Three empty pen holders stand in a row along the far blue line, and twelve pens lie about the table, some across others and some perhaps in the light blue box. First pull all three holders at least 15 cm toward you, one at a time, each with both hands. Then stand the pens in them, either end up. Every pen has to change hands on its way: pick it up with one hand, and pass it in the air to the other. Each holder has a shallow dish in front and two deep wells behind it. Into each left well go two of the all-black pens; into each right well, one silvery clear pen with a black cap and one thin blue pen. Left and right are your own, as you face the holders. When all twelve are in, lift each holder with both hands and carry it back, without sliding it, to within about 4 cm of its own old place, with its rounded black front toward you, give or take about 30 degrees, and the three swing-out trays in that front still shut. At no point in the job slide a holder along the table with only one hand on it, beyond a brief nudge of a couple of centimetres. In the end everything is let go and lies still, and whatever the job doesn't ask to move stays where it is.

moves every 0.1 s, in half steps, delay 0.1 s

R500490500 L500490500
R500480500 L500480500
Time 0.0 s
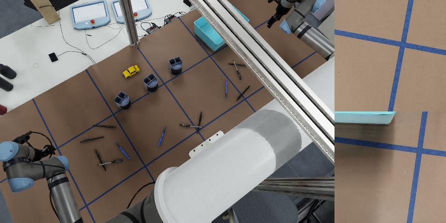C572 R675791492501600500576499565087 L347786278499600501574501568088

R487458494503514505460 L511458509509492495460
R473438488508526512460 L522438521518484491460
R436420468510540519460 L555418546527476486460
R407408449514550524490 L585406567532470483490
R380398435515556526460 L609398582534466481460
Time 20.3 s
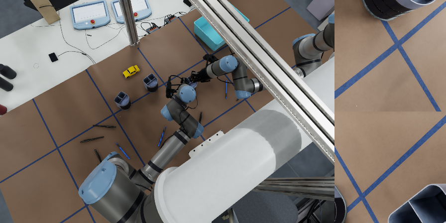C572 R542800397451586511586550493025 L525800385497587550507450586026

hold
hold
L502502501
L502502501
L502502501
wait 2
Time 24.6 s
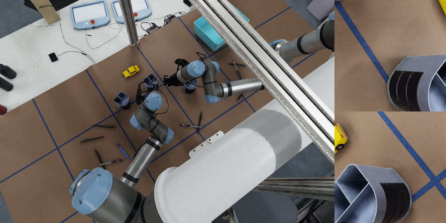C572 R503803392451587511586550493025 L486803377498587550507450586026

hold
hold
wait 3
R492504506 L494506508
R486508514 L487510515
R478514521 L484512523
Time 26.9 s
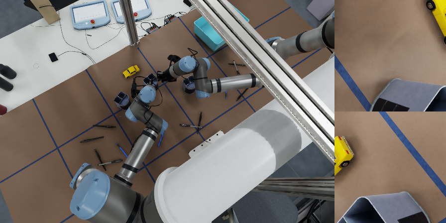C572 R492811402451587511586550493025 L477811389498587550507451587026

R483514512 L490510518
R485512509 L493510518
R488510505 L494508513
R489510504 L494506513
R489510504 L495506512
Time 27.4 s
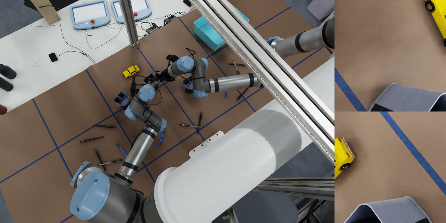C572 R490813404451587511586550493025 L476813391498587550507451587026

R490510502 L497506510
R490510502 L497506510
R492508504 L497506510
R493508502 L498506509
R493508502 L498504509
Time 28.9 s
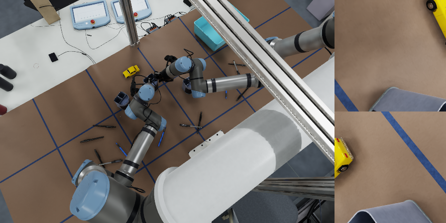C572 R488816405451587511586550493025 L475816394498587550507451587026

R496504499500500500474 L501500506502500501474
R497502497500500500474 L502500504502500501474
R497502497
R498504499500500500483 L500502500500500500483
R500504500500502500485 L500504497499500502487
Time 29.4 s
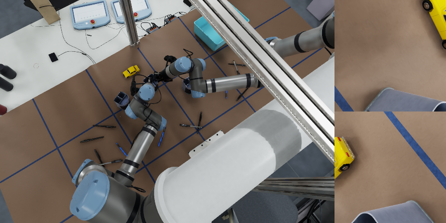C572 R487816405451586511586550493015 L476816395497586551507450586014

R500504500500500500485 L500504497497500500487
R501504498500500500485 L501504498497500500487
R501504498 L501504498
R501504498 L501504498
R501504498 L503504497
R501504498 L503504497
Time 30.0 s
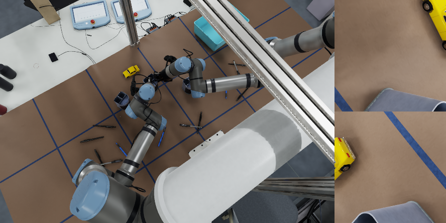C572 R487816405451586511586550493015 L475816395497586550507450586014

R501504498 L501504496
R501504498 L503504497
R503498497 L503498497
R503490497 L504490495
R509488486 L509488486
R515488479 L515488479
R519488471 L519488471
R522492467500502500490 L522492467
R524496465 L522496464501502498490
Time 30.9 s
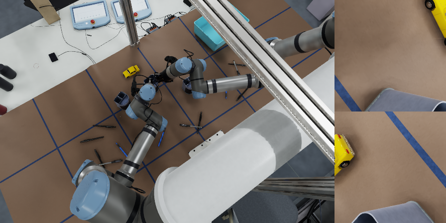C572 R488815403451586511586550493015 L477815393497587550508451587014

R523498462500504500490 L523496462
R525498461 L523498462501504498490
R525498461500506500490 L523498462500506500490
R526498462 L525498464
R526498462500506500490 L525498464500506500490
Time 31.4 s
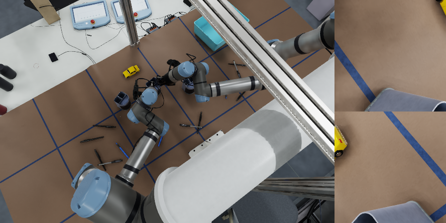C572 R492815397451587512586550491015 L480815387498587550509450586013

R526498462 L525498464
R526498459500506500490 L525498461500506500490
R526498459 L525498461
R526498459500506500490 L525498461500506500490
R525498461 L525498461
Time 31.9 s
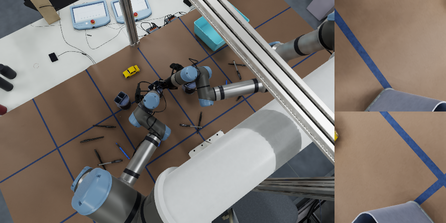C572 R495815392452587513586549489015 L483815382499587550511451586013

R525498461500506500490 L523498462500506500490
R525498461 L525498464
R525498461499506502490 L525498464500506500490
R525498461 L525498464501506498490
R525498461499506502490 L526498462503506500490
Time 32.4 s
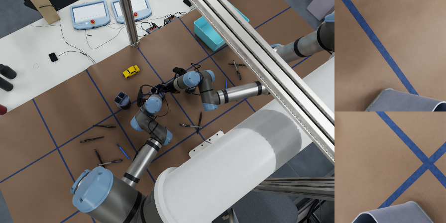C572 R499815385452587515586549487015 L487815376500587550513451586013

R525498461 L525498461503506500490
R525498461500506500490 L526496462
R525498461 L526496462500506500490
R525498461502506501490 L525496464
R525498461 L526496462500506500490
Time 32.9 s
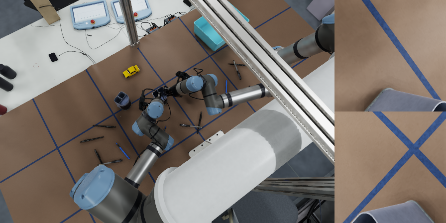C572 R503815379453587516586549484015 L490815370502586550516450585013

R526498462502506501490 L526496462
R526498462 L526496462
R526498462 L526496462
R526498462 L526498462
R525500464 L525498464
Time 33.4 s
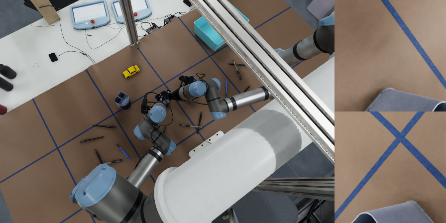C572 R507815374453586517585550483015 L494815365503587550518450585013

R521506468 L523504469
R518510476 L519508474
R511510483 L514508483
R508508491 L509506489
R504504495500500500514 L507502495501500498514
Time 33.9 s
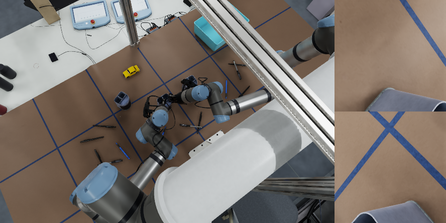C572 R510816369453587517585550482015 L497816360503587550518450585013

R503500497500500500511 L504500498501500498513
R503500497500500500511 L504500498500500500513
R504500498500500500511 L504498498498502499513
R511486496500500500510 L503486490498502499513
R517472496 L500470484
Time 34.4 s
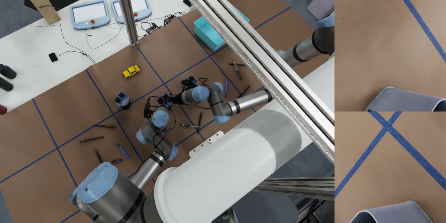C572 R510816369453587518585550482027 L497816360503587550518450585027

R496438492500490503500 L470436473500490500500
R472410490499482504500 L441408464500480500500
R442402491501466508500 L414400466502462501500
R417402494500454513500 L398402470502450501500
R427426494501462511500 L416428480502456501500
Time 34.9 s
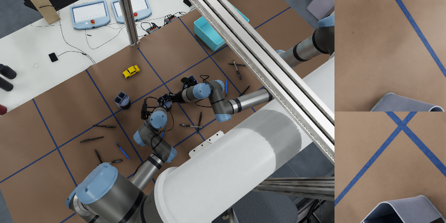C572 R508808368451586514585551488025 L493807356500587550512451586026

R446450497501472508500 L441452487500468500500
R467472499501484506500 L464472493500482500500
R482484500500492503500 L481484498500490500500
R492492501 L490490500
R494494501 L494494501
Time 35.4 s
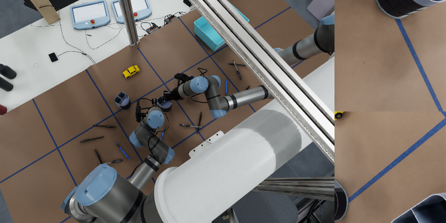C572 R501800367446584507584554500025 L484800354492587549498451587026

R497496500 L496496502
hold
hold
hold
hold
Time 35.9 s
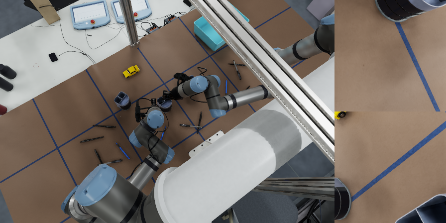C572 R500800367445584507584555501025 L483800354491587549497451587026

hold
L426512496500494500500
L286524473500478500500
L290524474500478500500
L247524457500474500500
L312514464500480500500
L372510472500486500500
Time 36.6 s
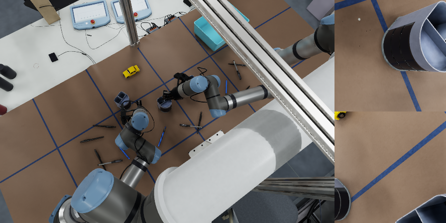C572 R500800367446584507584555500025 L460802351487587548490450586026

L426506483500492500500
L464504491
L482502493
L493502496
L497502497
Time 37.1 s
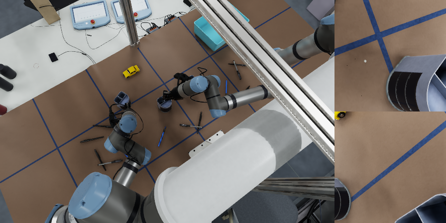C572 R500800367446584507584555500025 L448803349485586548486450586026

hold
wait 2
R487504500500498500500
R457512498500494503500
R413520498500490503500
R366524498502486504500
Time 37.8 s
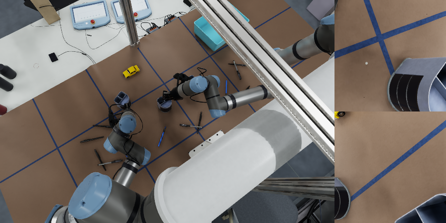C572 R500800367446584507584554501025 L447803348485587548486450586026

R331526500502482507500
R313522501502480507500
R313514504504480508500
R331506503502482507500
R368498505503486505500
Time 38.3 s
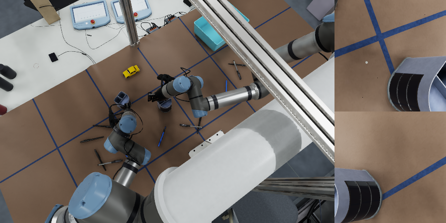C572 R475805367443582502582557509025 L447803348485587548486450586026

R411496504502490504500
R448494504500494503500
R472494503
R486496501
R492496501
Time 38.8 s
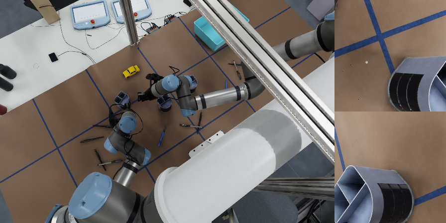C572 R463805367441581500580558514025 L447803348485587548486450586026

R494496501
R496496502
R497496500
hold
hold
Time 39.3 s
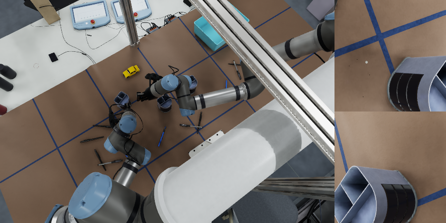C572 R462804367441581500580559514025 L447803348485587548486450586026

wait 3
R493504505 L492504506
R484508510 L485508511
R474512515 L478512518
R469514519500498500500 L474514522
R465516520 L471516525500498500500
R465516520 L470516527
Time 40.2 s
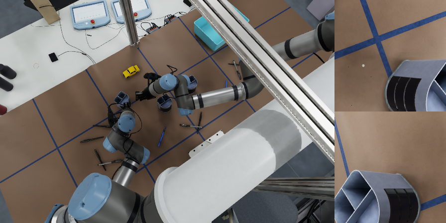C572 R459806369441581500580559514025 L445804350485587548486450586026

R465516520 L470518527
R465516520 L470518527
R465516520500498500500 L470518527500498500500
R464516522 L470518527
R463516519 L470518527
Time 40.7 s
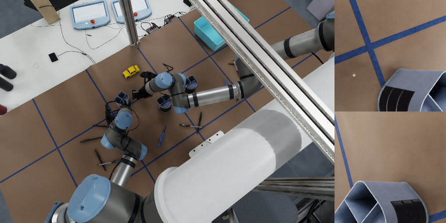C572 R454808372441581499580559515025 L441807354485587548485450586026

R465516520500496500500 L471518525
R472514515 L478514521500498500500
R474514512 L479516519
R477514512 L480516517
R478514511 L483516517
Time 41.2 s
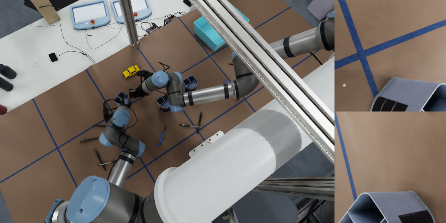C572 R449810374441581498580559516025 L437809357484587548485450585026

R478514511 L483516517
R480514509 L484516516
R481512507 L487514515
R482512506 L489514514
R486510504 L491512511
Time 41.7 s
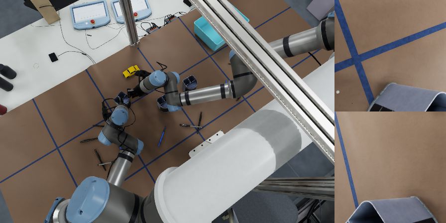C572 R446812375441581498580559516025 L435812360484587548485450585026

R489510504 L494510508
R490510502 L494510508
R492510501 L496510507
R492510501 L496512507
R492508501 L496510507
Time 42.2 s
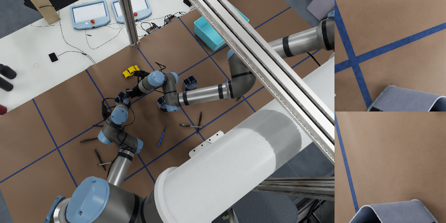C572 R444814376441581498580559516025 L434813361484587548485450585026

R493508499 L498510506
R493508499 L498510506
R496506499 L498508506
R496508499 L498508506
R496506499 L499508504
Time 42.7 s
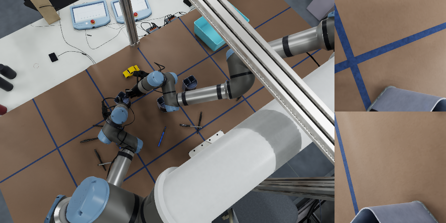C572 R443815376441581498580559516025 L434814362484587548485450585026

R494508498 L499508504
R494508498 L497508503
R494508498 L499508504
R494508498 L499508504
R494508498 L499510504
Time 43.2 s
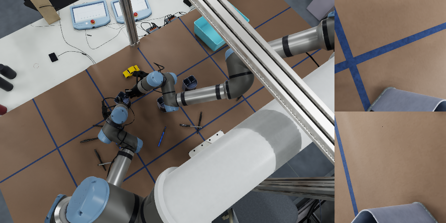C572 R443816376441581498580559516025 L434815362484587548485450585026

R495508496 L499510504
R497506497500500500474 L500508503500498500474
R498504496500500500474 L500506503500498500474
R498504496500500500474 L502504501500498500474
R498502496 L502504501
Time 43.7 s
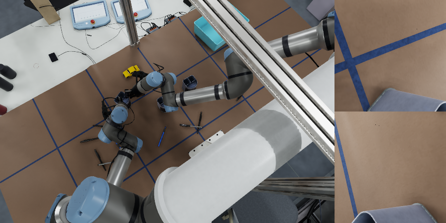C572 R442817377441581498580558516025 L433816363484586548484450585026

R500504497500500500482 L500506500500500500483
R501504498500500500484 L500508497498500499488
R501504498500500500484 L500506497498500499488
R501504498500500500484 L501506496498500499488
R501504498 L501506496
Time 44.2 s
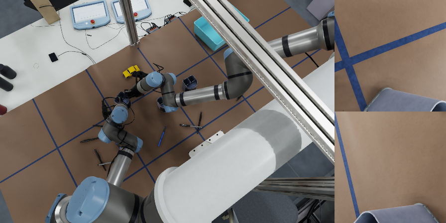C572 R442817376441580498579559516017 L433816363484586548484449585013

R501504498 L501506496
R503504497 L501506496
R504504498 L501506496
R504504498 L501506496
R504504498 L501506496
R504504498 L501506496
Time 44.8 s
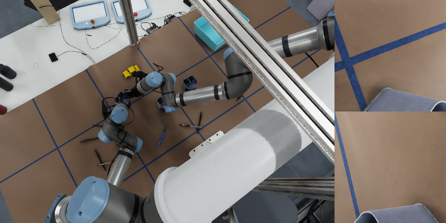C572 R442817376441580498579559516017 L433816363484586548484449585013

R501504498 L501506496
R501504498 L501506496
R501504498 L501506496
R501498498 L501500496
R503490497 L503492497
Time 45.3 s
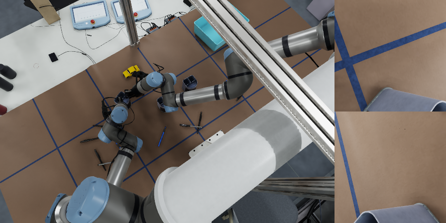C572 R442817376440580498579559516017 L433816363484586548484449585013

R509488489 L509490489
R517488483 L517488483
R521488478 L521488478
R524492474500502500490 L524492474500502500490
R528494469500506500490 L525496469500506500490
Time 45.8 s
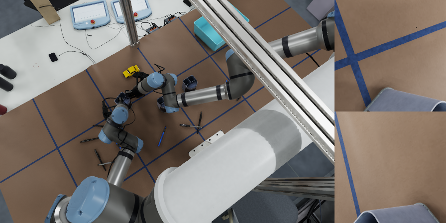C572 R443815374441581498579559516017 L435815362484587547484450585013

R530496467500510500490 L525498469500510500490
R531498466500512500490 L525498469502512501490
R529498465500514500490 L525498469502514501490
R529498465500516500490 L525498469502514501490
R529498465500516500490 L525498469500516500490
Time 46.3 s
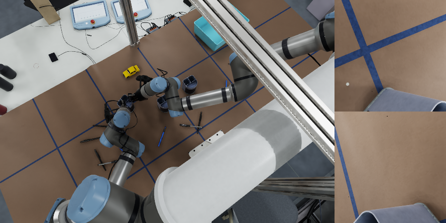C572 R448815369441581501580559512017 L439814357486587548488450586013

R529498465500516500490 L525498469500516500490
R529498465500516500490 L525498469500516500490
R529498465500516500490 L525498469500516500490
R531498466500516500490 L525498469500516500490
R531498466500516500490 L525498469500516500490
